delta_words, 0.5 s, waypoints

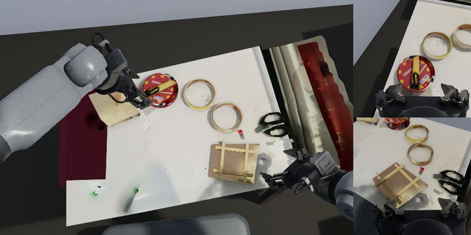R 256 1039 261, -36 84 41, 75 -1 66, 89. L -88 1034 470, 42 87 24, 50 0 -87, 89. Camera 1124, 0 94 35, 100 0 0

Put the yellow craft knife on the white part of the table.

R right 0 tipaway 0 L right 11 down 7 away 17 tipnear 1 cw 1 tipleft 1
